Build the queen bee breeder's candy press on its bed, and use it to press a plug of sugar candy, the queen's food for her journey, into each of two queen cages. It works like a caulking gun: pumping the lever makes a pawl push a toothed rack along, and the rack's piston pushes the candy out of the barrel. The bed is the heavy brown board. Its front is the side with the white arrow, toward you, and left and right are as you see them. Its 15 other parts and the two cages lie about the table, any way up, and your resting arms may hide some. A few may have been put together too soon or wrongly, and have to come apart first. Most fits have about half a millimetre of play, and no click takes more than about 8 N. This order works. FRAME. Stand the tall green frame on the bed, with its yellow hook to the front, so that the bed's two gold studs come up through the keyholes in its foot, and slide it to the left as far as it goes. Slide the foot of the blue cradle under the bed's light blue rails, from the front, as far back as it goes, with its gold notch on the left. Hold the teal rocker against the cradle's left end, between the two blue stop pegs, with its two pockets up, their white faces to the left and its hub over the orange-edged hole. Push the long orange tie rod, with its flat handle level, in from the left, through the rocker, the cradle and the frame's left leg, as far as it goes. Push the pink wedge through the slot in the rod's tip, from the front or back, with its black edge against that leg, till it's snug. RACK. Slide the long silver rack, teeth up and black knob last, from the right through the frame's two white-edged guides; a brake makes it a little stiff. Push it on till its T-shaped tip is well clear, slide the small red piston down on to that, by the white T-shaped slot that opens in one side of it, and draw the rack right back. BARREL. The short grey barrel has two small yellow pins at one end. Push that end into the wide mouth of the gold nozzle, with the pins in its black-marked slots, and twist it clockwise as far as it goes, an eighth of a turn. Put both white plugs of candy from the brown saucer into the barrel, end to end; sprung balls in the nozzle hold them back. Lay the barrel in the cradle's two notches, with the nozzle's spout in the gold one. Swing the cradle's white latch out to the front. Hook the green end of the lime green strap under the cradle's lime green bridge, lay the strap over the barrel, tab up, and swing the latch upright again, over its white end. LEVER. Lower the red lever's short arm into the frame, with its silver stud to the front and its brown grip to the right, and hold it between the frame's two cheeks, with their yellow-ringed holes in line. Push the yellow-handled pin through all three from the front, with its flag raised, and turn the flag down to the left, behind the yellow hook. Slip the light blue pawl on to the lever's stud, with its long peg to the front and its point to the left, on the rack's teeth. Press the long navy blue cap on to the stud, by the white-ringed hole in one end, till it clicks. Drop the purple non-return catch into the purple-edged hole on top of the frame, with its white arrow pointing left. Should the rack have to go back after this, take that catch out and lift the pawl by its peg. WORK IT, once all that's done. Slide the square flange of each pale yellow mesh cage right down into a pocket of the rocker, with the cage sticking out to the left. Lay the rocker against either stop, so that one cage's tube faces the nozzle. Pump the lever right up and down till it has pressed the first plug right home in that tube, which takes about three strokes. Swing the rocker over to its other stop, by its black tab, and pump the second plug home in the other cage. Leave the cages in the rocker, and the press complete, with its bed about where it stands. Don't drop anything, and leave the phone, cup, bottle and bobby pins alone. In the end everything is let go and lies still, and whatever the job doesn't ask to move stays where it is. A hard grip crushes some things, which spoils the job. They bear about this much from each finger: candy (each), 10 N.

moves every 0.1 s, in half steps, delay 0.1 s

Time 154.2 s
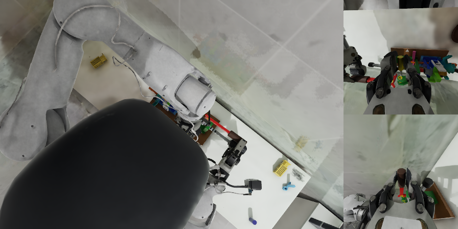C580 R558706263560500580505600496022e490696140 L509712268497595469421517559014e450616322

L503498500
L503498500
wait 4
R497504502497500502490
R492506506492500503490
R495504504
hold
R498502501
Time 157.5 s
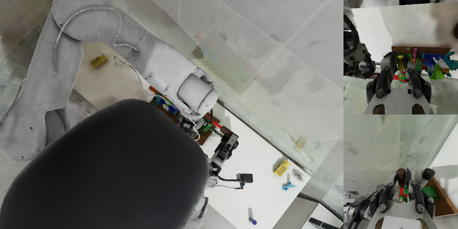C580 R552708268560504580504600493022e488697143 L511712269498595470423518561014e451612320

L504502512
L503500510
L503500508
L502502506
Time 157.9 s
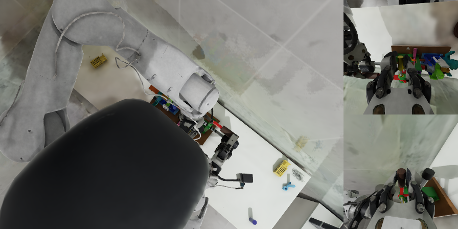C580 R552708268560504580504600493022e488697143 L512712270497595470423517561014e453608317

L501502504
L502500503
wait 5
R502508499504500505490 L502500503
R503514500509500509490 L505498506498500501490
R504510499505500506490 L505498506e510478480
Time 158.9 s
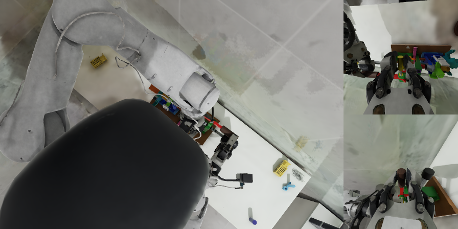C580 R552709268560503580502600495022e488697143 L512712271497595470423517561014e453608317

R504504499 L505498506e514474475
L507498510
L506498508
L504498505
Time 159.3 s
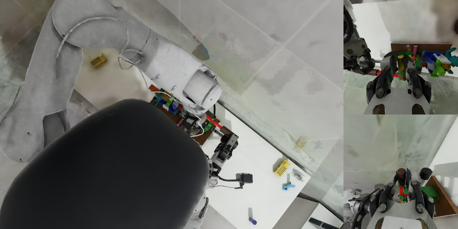C580 R552710268560503580500600496022e488697143 L514712273497595469422517561014e454605314

Le506490491
Le506490491
hold
hold
